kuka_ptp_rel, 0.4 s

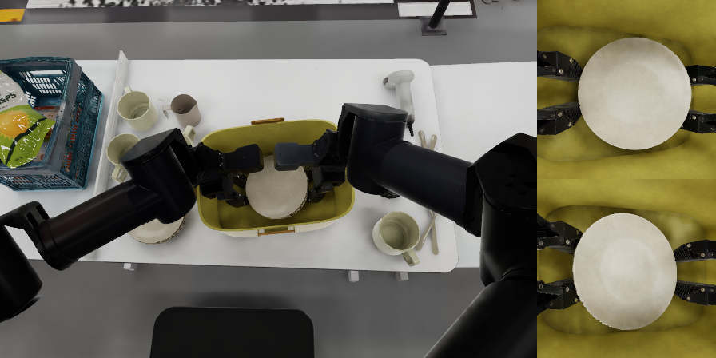R joints -70 -50 108 -82 -21 16 42, 417 -260 26, -2 25 -97, 100 8 0, 31. L joints -40 2 -67 -72 -13 57 -49, 410 -101 25, 4 -33 -94, -100 -9 -1, 31. Camera 141 -202 845, 35 5 -94, -1 -100 -5

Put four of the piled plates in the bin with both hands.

R: PTP_REL {A1 0.17, A2 0.34, A3 0.40, A4 0.43, A5 0.71, A6 0.78, A7 -0.44}
R: GRIP(30.1)
L: PTP_REL {A1 -0.94, A2 0.46, A3 -1.57, A4 0.23, A5 2.74, A6 0.59, A7 1.89}
L: GRIP(29.8)
